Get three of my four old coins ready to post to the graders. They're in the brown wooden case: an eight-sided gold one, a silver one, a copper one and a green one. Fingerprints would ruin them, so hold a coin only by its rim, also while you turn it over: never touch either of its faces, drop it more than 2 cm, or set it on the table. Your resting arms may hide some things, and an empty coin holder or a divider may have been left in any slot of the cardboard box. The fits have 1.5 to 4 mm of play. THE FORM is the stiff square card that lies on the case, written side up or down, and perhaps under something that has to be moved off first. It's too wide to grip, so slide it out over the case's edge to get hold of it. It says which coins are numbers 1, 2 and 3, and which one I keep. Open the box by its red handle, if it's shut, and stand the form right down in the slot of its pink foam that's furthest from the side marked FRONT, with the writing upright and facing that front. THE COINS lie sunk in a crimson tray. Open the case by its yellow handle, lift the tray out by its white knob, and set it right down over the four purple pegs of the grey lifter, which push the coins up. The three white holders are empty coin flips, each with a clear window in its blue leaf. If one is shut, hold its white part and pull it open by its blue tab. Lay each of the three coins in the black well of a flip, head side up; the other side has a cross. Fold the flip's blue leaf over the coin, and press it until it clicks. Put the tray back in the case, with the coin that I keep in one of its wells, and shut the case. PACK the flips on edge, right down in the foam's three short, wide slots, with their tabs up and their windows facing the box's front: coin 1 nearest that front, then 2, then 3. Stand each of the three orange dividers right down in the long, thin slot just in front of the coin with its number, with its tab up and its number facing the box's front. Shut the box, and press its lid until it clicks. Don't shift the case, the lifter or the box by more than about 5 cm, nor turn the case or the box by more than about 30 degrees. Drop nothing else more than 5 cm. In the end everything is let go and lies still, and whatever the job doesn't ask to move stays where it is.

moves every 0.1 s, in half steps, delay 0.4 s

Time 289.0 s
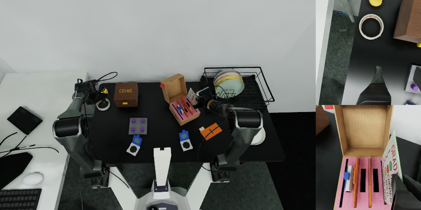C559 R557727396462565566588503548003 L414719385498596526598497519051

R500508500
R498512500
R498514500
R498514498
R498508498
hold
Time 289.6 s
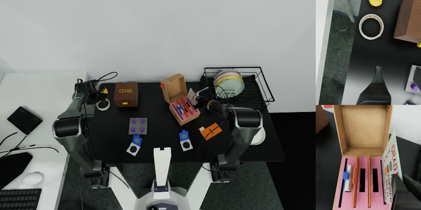C559 R557727397463565566588502547003 L414719385498596526598497519051

hold
R498498498
R498498498
hold
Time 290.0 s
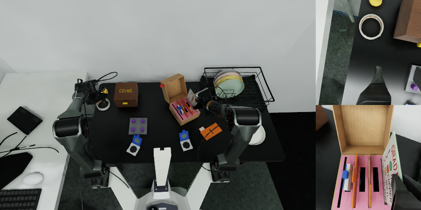C559 R557729397463565566588502548003 L414719385498596526598497519051

hold
hold
R502498498
R506498497500502500498
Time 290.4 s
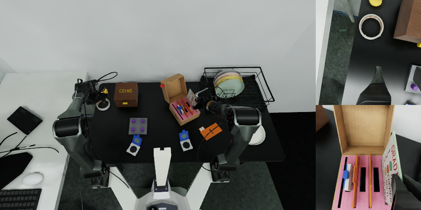C559 R557729397462565566588502548003 L414719385498596526598497519051

R508500495
R509500493
R509500493
R510498495
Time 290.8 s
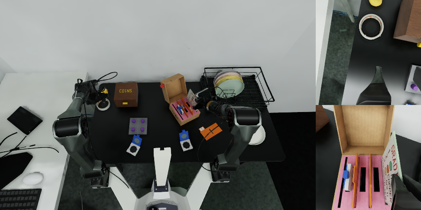C559 R557729396462565566588503548003 L414719385498596526598497519051

R508498495
R506498497
R504500498498502496498
R500500498495502494498
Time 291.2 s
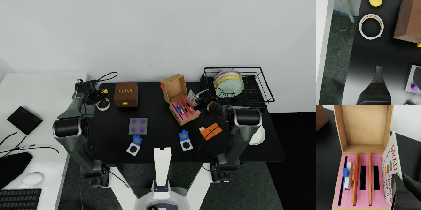C559 R557730396462565566588503548003 L414719385498596526598497519051

R500502500493502495498
R502504504491502493498
R500506504491500493498
R500506504491500491498
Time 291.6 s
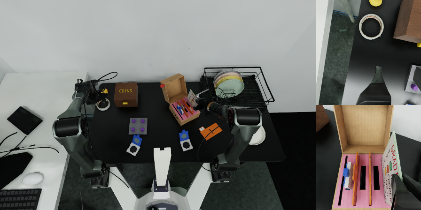C559 R557730395462565566588503548003 L414719385498596526598497519051

R500506504491500491498
R501506506491500491498
R501506506491500493498
R503506506493502493498
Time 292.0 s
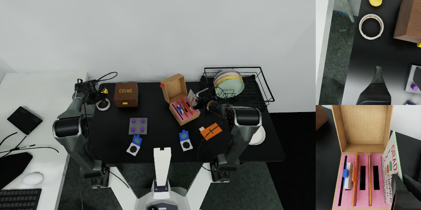C559 R557730396463567564588503547003 L414719385498596526598497519051

R502506504495502494498
R502506502495502494498
R504506502
R504504502
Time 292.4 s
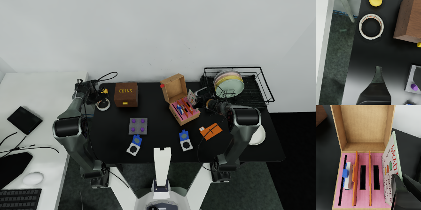C559 R557730397464570561588503548003 L414719385498596526598497519051

R504504502
R504504500
R504504500
R504504500
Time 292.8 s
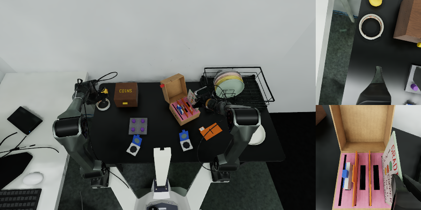C559 R556730397465571561588503547003 L414719385498596526598497519051

R504504500
hold
hold
R502506500
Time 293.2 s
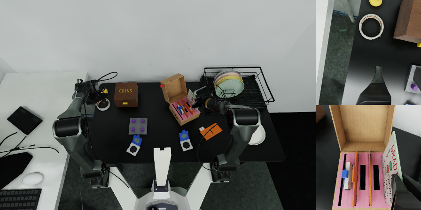C559 R556731397466572561588502547003 L414719385498596526598497519051

R500512502
R498522502
R498530502
R498534502
R498532502
R498524502
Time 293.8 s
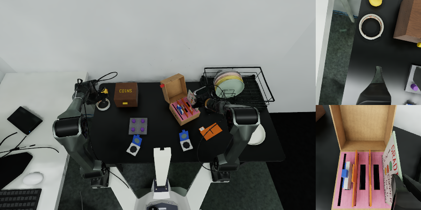C559 R556732398466572560588502547003 L414719385498596526598497519051

R498518502
R498514502
R496512504
R495510507
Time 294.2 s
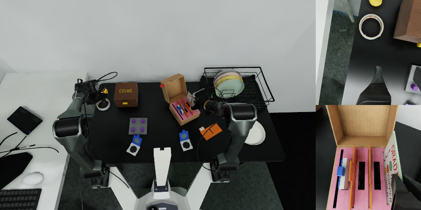C559 R556738398467573559588502547003 L414719385498596526598497519051

R493506511
R493504511
R493500513
R493500511
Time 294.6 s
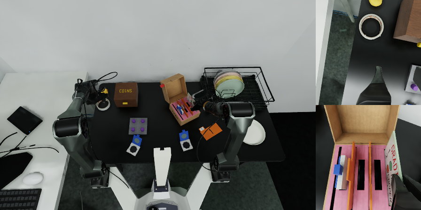C559 R556742398467574559588502547003 L414719385498596526598497519051

R495500511
R495500511
R497500510
R495500511
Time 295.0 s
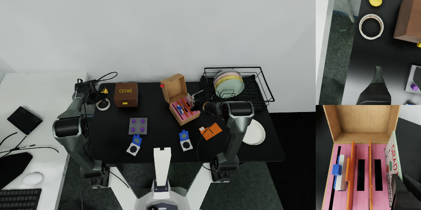C559 R556742398467574559588502547003 L414719385498596526598497519051

R497500510
R495500511
R497500510
R497500510
R497500510
R495500511
R495500511
R495500511
R497500510502500504520
R497500510502500504520
R495498509502500504513
R495490507
R495488507
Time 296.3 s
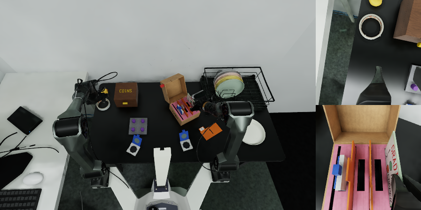C559 R556743399467574559588502547008 L414719385498596526598497519051

R496490504
R498492502
R498494502
R500496500
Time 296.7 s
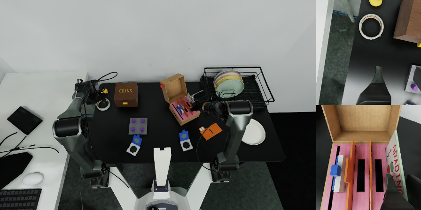C559 R555743399466573559588502548021 L414719385498596526598497519051

R500496500
R500496500
hold
hold
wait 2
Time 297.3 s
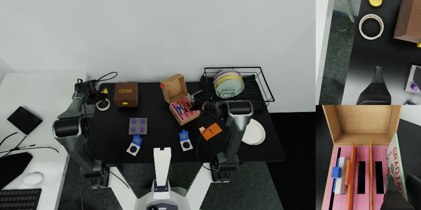C559 R555743400466573559588502548021 L414719385498596526598497519051

hold
R507490489 L519514508500502502500
R514478479 L538530519500506502500
R518474472 L555544529500508502500
R520478472 L561554535500510504500
R518486474 L555550531500510504500
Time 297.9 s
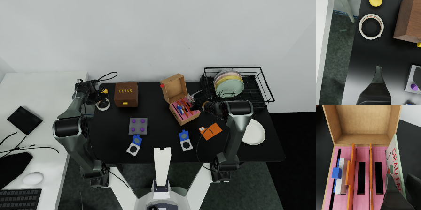C559 R555742400466572560588503547021 L414719385498596526598497519051

R514496483 L555548533502510504500
R513504489 L558546537502512504500
R511506493 L557544535502510504500
R511508493 L555544533502510504500
